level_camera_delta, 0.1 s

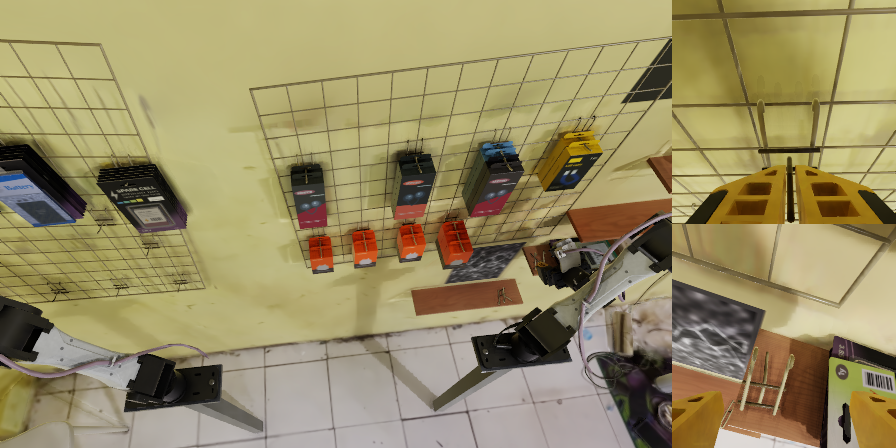R 604 1044 510, -10 57 82, 91 -29 31, 65. L -844 748 366, -17 40 90, 98 14 12, 4. Camera 1144, -2 85 52, 100 2 0

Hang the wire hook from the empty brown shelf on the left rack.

R496506500500500504499 L502505502501501497496
